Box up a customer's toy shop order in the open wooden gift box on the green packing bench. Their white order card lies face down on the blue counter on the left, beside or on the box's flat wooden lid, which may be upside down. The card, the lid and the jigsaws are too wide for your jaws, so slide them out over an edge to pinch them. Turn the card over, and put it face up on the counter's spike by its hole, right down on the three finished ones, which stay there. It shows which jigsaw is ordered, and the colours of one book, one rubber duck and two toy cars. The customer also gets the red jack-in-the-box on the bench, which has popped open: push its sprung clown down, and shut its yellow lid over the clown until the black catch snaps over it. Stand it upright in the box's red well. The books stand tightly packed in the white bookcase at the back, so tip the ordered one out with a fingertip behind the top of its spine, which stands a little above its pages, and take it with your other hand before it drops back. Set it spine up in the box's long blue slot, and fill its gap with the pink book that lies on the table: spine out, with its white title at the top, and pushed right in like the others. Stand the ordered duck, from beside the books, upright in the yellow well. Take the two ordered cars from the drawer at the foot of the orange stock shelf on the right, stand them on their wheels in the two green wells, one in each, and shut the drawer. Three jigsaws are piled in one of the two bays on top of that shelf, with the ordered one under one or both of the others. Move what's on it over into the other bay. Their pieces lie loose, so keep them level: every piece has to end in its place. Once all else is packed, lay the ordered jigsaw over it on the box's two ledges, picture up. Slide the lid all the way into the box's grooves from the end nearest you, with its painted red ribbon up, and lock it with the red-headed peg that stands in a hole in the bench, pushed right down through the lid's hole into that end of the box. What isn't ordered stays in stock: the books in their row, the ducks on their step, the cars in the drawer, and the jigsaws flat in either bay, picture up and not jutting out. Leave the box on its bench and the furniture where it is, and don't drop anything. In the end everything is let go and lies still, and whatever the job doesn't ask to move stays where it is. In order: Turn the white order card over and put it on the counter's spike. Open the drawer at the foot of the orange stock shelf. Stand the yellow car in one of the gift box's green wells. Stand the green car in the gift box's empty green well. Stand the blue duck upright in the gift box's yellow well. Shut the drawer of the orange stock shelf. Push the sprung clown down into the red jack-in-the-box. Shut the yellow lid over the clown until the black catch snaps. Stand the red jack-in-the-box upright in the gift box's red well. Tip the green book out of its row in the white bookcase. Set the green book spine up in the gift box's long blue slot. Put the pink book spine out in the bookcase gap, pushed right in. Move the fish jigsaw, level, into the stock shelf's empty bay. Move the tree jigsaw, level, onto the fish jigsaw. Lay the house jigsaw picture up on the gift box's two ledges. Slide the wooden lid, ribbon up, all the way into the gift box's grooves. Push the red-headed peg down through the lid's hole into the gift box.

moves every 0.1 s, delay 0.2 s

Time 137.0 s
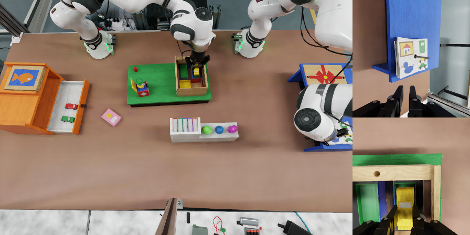C571 R527723403501600500600499506026e414622432 L665689293574567499567426501014e630615409

R498501501
R498500501
hold
hold
